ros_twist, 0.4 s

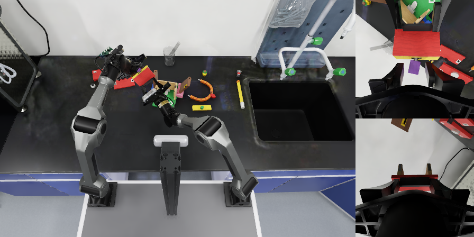R 480 105 198, 85 52 9, -44 79 -42, 58. L 509 158 266, 57 -20 -80, -40 78 -48, 39. Camera -199 -12 1038, 50 -2 -87, -1 -100 2

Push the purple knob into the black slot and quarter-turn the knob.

right_twist: {linear: {x: -0.005, y: 0.001, z: -0.009}, angular: {x: 0.00, y: 0.00, z: 0.00}}
right_gripper: {position: 0.017}
left_twist: {linear: {x: -0.004, y: -0.002, z: -0.003}, angular: {x: 0.07, y: 0.00, z: 0.08}}
left_gripper: {position: 0.040}
